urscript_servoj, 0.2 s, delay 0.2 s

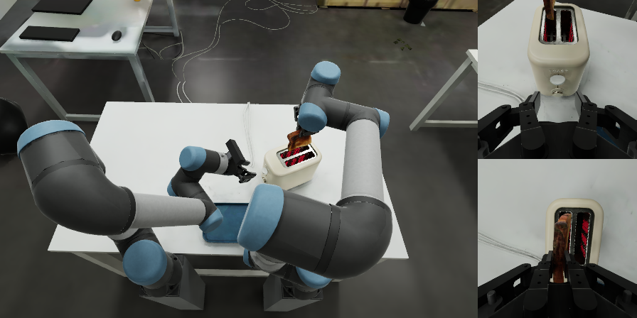R joints -199 -97 112 -108 -86 45, 465 -250 289, 8 4 -100, -89 -45 -9, 14. L joints -233 -89 146 -192 -99 9, 354 -60 191, 29 -65 -71, -91 -42 1, 48. Camera -160 -27 1065, 54 1 -84, 2 -100 0
servoj([-3.4754, -1.6976, 1.9465, -1.8811, -1.5072, 0.7805]) # right
rq_move(213) # right
servoj([-4.0666, -1.5560, 2.5550, -3.3452, -1.7274, 0.1539]) # left
rq_move(112) # left

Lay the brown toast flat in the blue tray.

servoj([-3.4743, -1.7013, 1.9314, -1.8639, -1.5073, 0.7816]) # right
rq_move(214) # right
servoj([-4.0646, -1.5538, 2.5560, -3.3431, -1.7298, 0.1570]) # left
